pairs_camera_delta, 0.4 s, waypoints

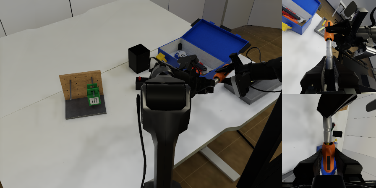R 287 -66 973, -64 4 77, -41 -86 -30, 32. L 224 -15 920, 76 20 62, 64 -6 -76, 18. Camera 803, 0 -73 -68

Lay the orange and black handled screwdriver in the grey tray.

R: position x=+0 y=+0 z=+0 rotation rx=+0.0 ry=+0.1 rz=+0.1 grip=-32 | L: position x=+3 y=-4 z=+3 rotation rx=+0.4 ry=+0.1 rz=+0.0 grip=-18
